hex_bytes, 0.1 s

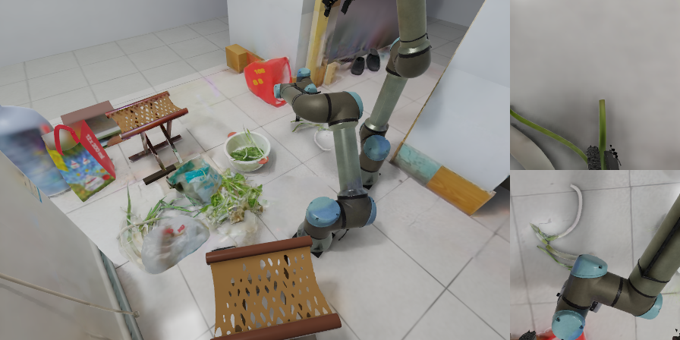R 313 316 1112, -10 98 18, -87 0 -50, 87. L 272 968 1310, 0 100 -1, -3 1 100, 5. Camera 1014, 0 74 67, 100 0 0

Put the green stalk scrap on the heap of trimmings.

8008008008008008000167FE7FC75E800800800FFF
